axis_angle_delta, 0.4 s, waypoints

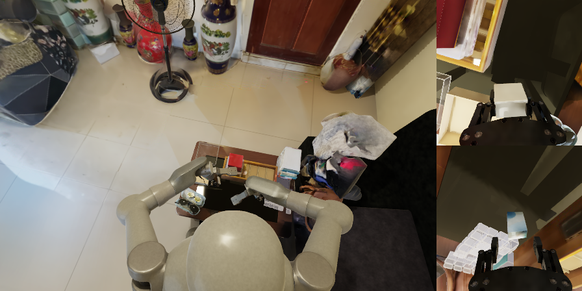R 369 -177 78, 10 -20 -97, 90 45 0, 50. L 421 54 120, 8 -26 -96, -99 -17 -4, 36. Camera 69 42 1350, 42 1 -91, 6 -100 1

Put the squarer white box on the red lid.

right position: 0.0 0.0 0.0; gripper: 5.0
left position: 0.3 0.1 9.1; rotation: -0.96 -0.24 0.14 28.7; gripper: 3.1
